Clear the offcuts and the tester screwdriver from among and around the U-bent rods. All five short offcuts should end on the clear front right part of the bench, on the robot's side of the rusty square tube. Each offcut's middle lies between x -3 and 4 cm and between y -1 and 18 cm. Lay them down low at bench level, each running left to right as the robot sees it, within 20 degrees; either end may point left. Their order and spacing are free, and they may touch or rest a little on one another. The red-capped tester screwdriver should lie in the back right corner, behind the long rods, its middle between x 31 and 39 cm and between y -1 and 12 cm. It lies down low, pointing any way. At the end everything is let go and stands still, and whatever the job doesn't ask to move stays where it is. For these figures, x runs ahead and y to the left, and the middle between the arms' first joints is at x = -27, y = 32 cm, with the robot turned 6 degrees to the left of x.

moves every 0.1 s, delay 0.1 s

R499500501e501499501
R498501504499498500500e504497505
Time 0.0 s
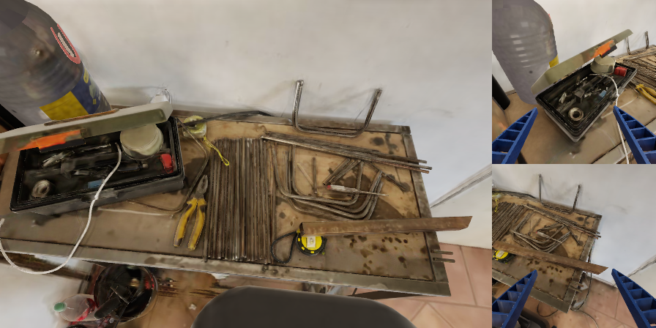C561 R610599274476558578596500529103e608590168 L380602294552526581584501446102e387607195

R496501509498496499500e509493510
R494502513497494499500e513490516
R491504517496492498500e516487521
R488505520495490498500e518484526
R485506523493489497500e519481532
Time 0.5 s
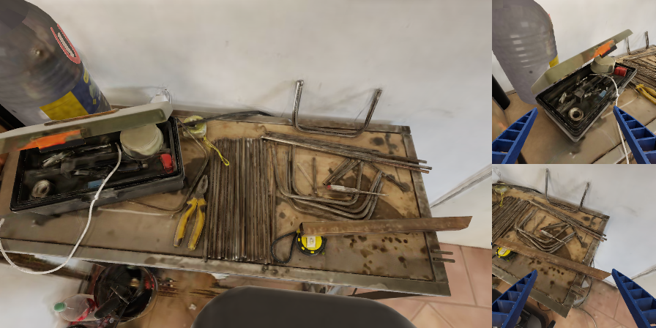C561 R607601281469563571592500540103e613585177 L380602294552526581584501446102e387607195

R483508526492488496500e519479538
R481510527492487495500e517477542
R479512528491487495500e514476546
R476514528490487494500e510474551
R474516528490486492500e506473554
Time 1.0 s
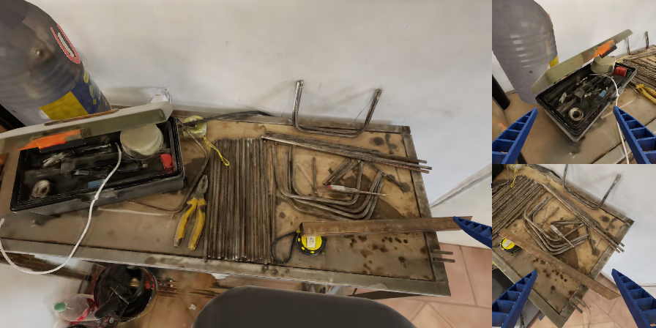C561 R597606295461575553581501559103e621573198 L380602294552526581584501446102e387607195

R473518527489485491500e500473557
R472520525489486490500e494474559
R471522524489486489500e488475559
R471524522489486488500e482477559
R472525520489487488500e476478557
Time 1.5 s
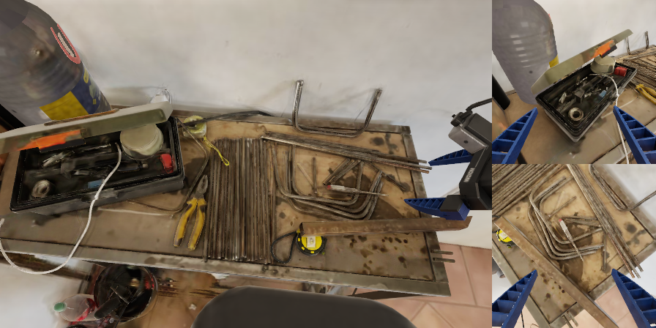C561 R583617308465590527563501578103e618560227 L380602294552526581584501446102e387607195

R473523518490487486500e471480554
R475523516491487486500e466483551
R476523514492487486500e463486546
R479522512493489485500e461489542
R480519511494489485500e459491537
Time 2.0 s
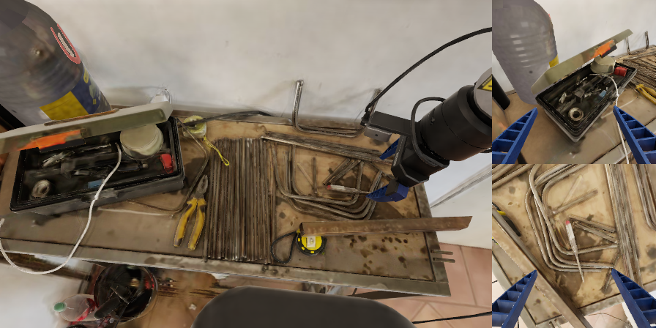C561 R570628316485599506545502589103e602552252 L380602294552526581584501446102e387607195

R482518509495490486500e460494532
R484516508496491487500e461496527
R486514507497491488500e463498523
R488512507498492489500e467499518
R490510505498493490500e471501515
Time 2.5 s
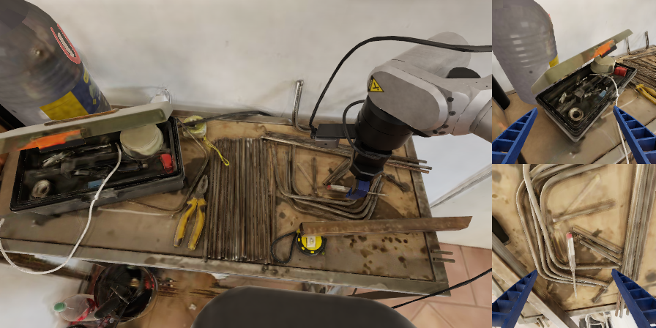C561 R562636320507600498530500595103e585550266 L380602294552526581584501446102e387607195

R493507504498495492500e476501511
R495505503499496495500e483501507
R497503502500498497500e490500503
R498501501e496500501
R500499501
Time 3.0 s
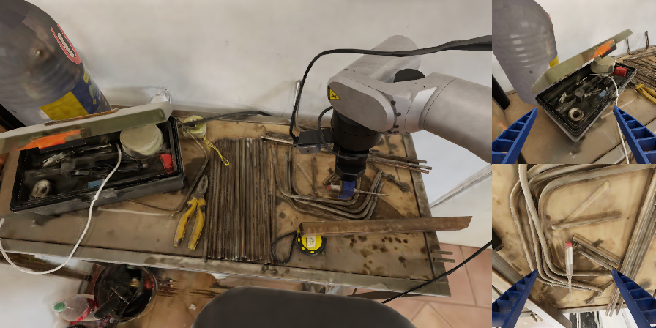C561 R560639321515599496524500597103e577550270 L380602294552526581584501446102e387607195

hold
hold
hold
R502501497500500500460
R506503493500500500460
R506507493500500500460
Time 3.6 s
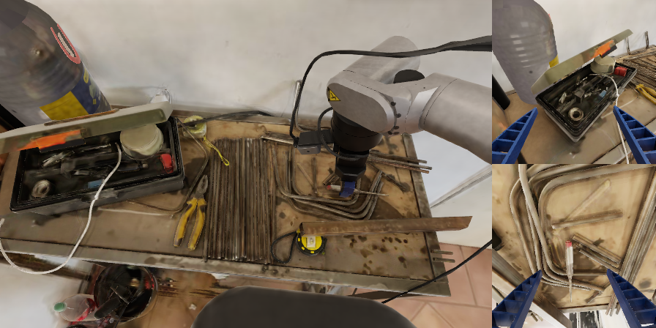C561 R560639320515599496524500597070e577550270 L380602294552526581584501446102e387607195

R506509494500500499460
R505511495499500499465
R505513496499500500481
R505514497500500500494
R505514497e498501501
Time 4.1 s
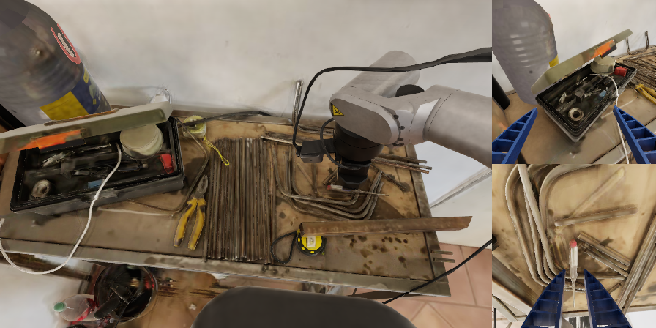C561 R562644319516599497523499597024e579551269 L380602294552526581584501446102e387607195

R504513498e497502502
R504511499
R501508499
R501507498
R501505499
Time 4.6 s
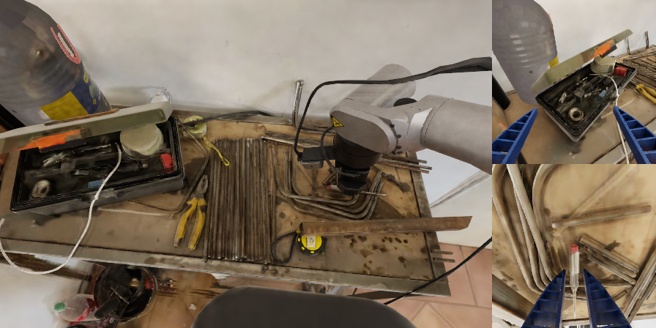C561 R563649318516599497524499597024e579551270 L380602294552526581584501446102e387607195

R501504499499500499476
R501502499499500499476
R501501499500500500489
R501501499500500500490
R501501499500500500490
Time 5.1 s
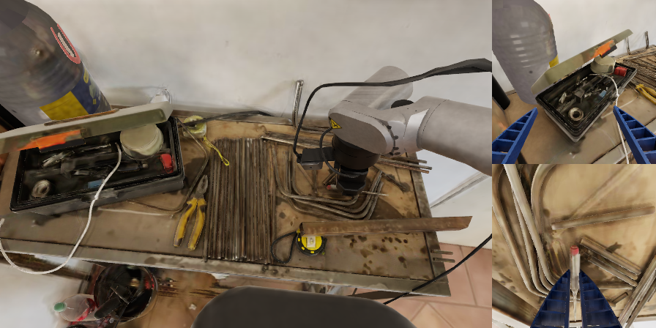C561 R564649318516599497523500597011e579551270 L380602294552526581584501446102e387607195

hold
R501495500
R501490500
R500485501
R499484502
R498483502
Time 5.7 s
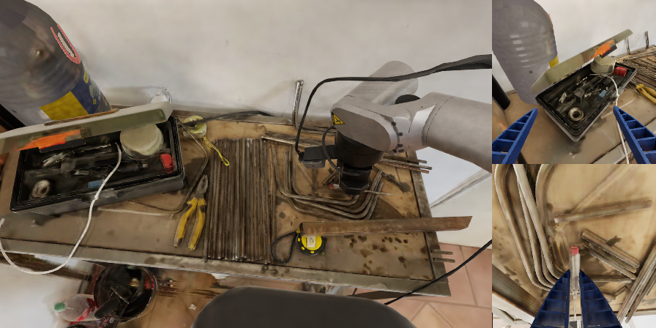C561 R564645317517598496524500597011e579550269 L380602294552526581584501446102e387607195

R498484502
R498490502
R498495502
R499498501
R499498501
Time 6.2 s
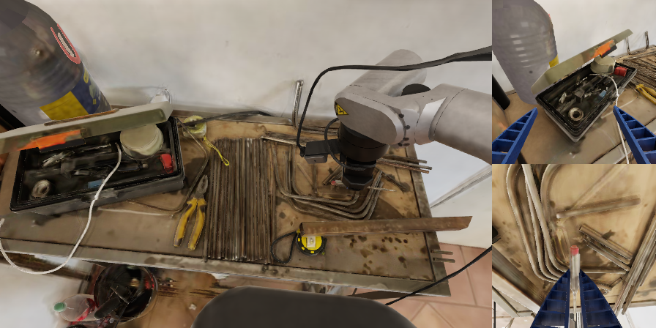C561 R564641318517599496524500597011e580549268 L380602294552526581584501446102e387607195

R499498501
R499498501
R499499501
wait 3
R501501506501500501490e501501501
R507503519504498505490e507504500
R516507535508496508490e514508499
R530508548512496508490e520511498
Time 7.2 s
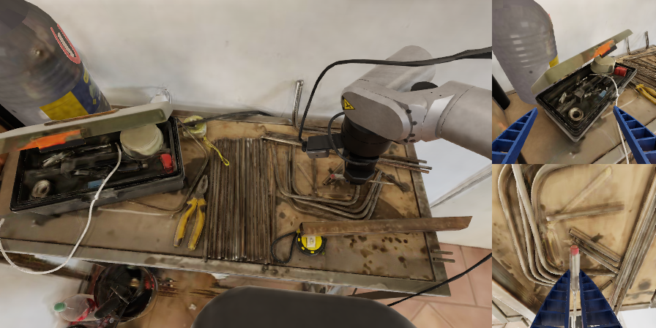C561 R566642326510599504519495598011e583550267 L380602294552526581584501446102e387607195

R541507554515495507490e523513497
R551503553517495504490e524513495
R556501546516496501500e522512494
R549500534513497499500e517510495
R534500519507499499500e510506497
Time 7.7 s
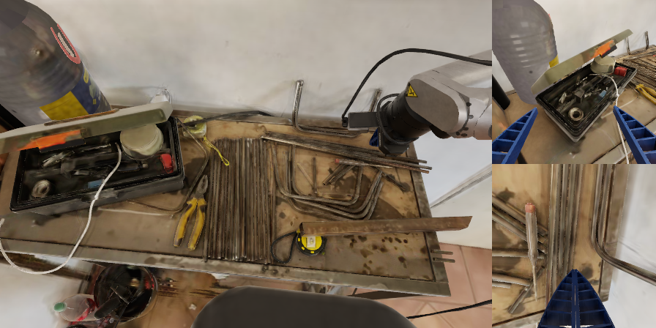C561 R589642351503595532508468594000e591555266 L380602294552526581584501446102e387607195

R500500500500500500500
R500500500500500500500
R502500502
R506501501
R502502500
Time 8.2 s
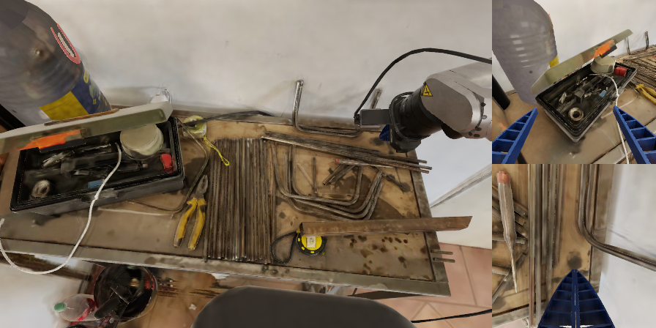C561 R592642352503594534508466594000e593556265 L380602294552526581584501446102e387607195

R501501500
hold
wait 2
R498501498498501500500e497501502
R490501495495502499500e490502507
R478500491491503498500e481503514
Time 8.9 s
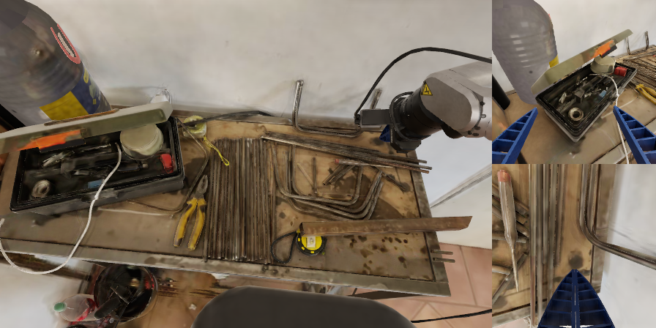C561 R589642350504596528510471595000e589557268 L380602294552526581584501446102e387607195

R467499487488504498500e472505518
R461498483486505498500e467507520
R459498479485505497500e466509519
R461498478486504497500e467510516
R467498480488503498500e474508512
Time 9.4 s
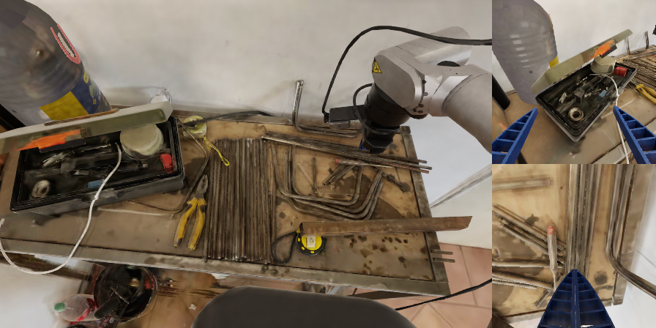C561 R572641341510599505517494598000e578559274 L380602294552526581584501446102e387607195

R479498487493502499500e483505507
R491500495e494502502
hold
hold
hold
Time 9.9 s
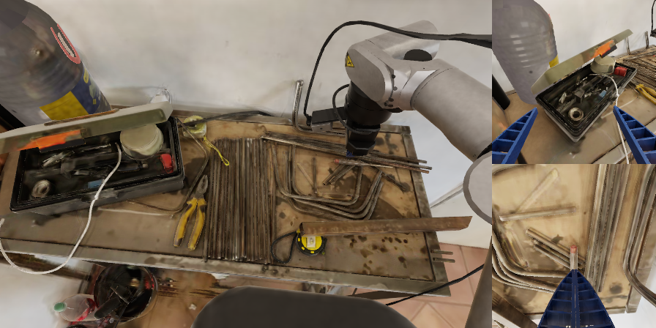C561 R567641338510599498519500598000e573561277 L380602294552526581584501446102e387607195

hold
R500505500500500500521
R499511500500500500521
R500515500500500500515
R500515499
R501510499
R501509499
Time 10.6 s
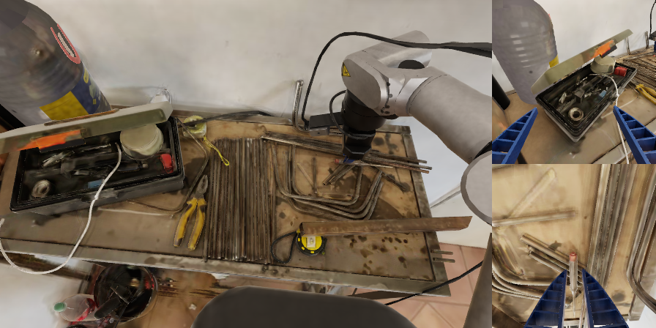C561 R567646338510599499519499598020e573563278 L380602294552526581584501446102e387607195

R502511500
R502509499
R501506499
R500505500
R501504499499500500480
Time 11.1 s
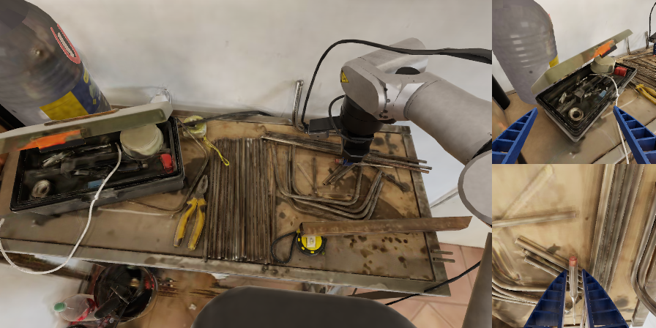C561 R567649338510600499519499598020e574564278 L380602294552526581584501446102e387607195

R501503499499500500480
R500502500500500500489
R500502499500500499490
R500502499500500500490
R500496499
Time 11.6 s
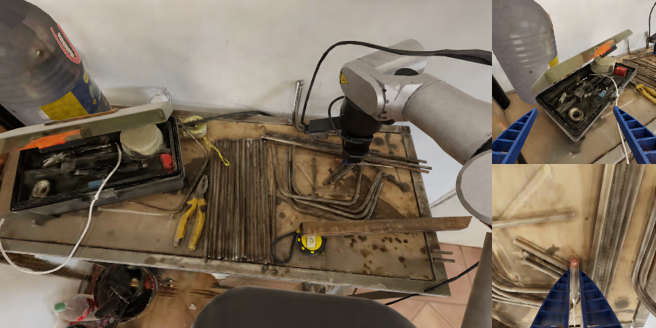C561 R567650338510599498519500598011e573563278 L380602294552526581584501446102e387607195

R500490499
R500485500
R500483502
R499484502
R499484502
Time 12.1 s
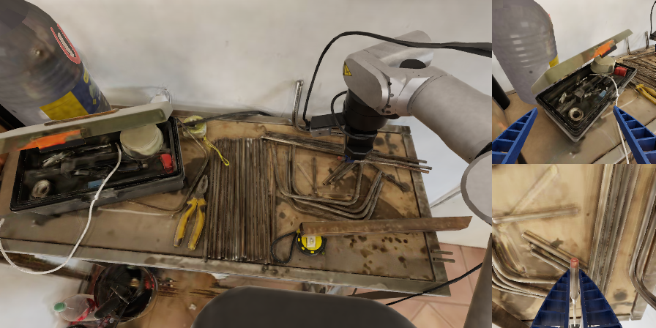C561 R567644337510599498519500598011e573562278 L380602294552526581584501446102e387607195

R500489502
R500495502
R500498501
hold
hold
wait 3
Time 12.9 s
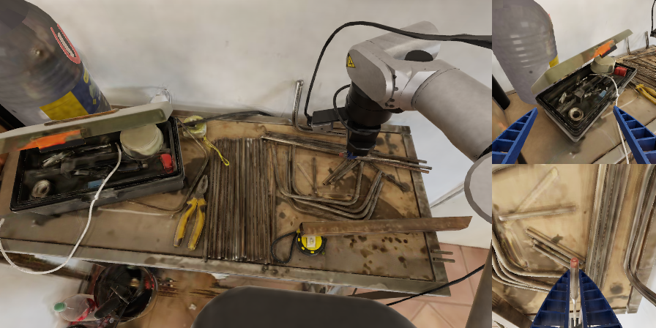C561 R567642338510599498519500598011e574561277 L380602294552526581584501446102e387607195

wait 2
R503500503501500500490e502500499
R512502510505499500490e510498496
R524503519510497501490e521495492
R533504523513496502490e529493487
R537503523515495502490e532492484
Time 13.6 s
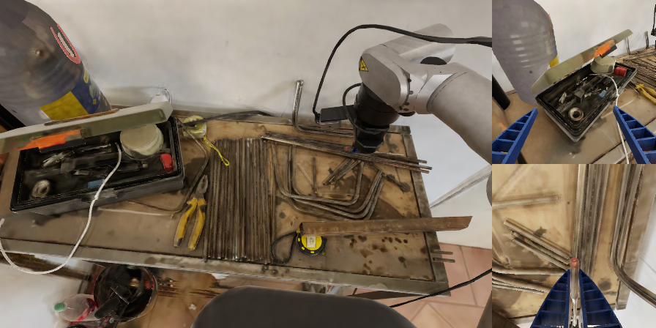C561 R575642345508599512516487598011e580559274 L380602294552526581584501446102e387607195

R535502520515495502490e533493481
R529501515513495502490e530495482
R522501510511496502490e524497484
R513501505507498502490e515498489
R506501501e506500496
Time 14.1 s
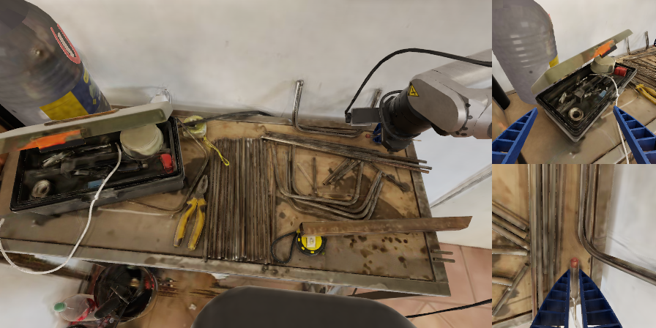C561 R589642353503594534509465593011e592557266 L380602294552526581584501446102e387607195

hold
hold
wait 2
R500506502
R500511503
R500515504
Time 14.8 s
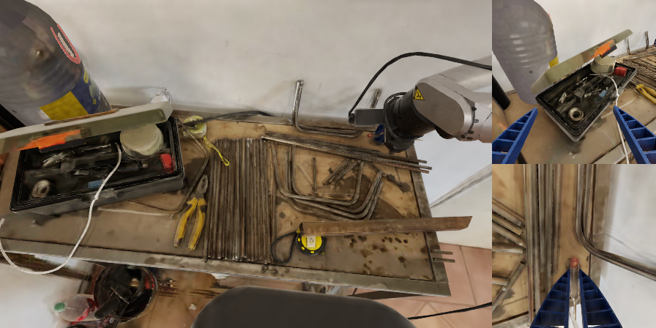C561 R589645354503594535509465593011e593558266 L380602294552526581584501446102e387607195

R500515504
R500509502
R499508502
R499509504
R499509502
